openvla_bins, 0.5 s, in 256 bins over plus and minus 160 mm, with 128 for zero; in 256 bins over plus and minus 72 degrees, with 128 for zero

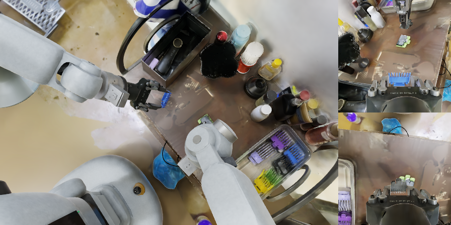R 127 63 901, 14 -4 99, -70 -71 7, 38. L -15 -41 927, 68 13 73, -42 88 24, 50. Camera 962, 0 -19 -98

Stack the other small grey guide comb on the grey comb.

129 108 131 122 125 136 65 122 128 127 120 138 126 94
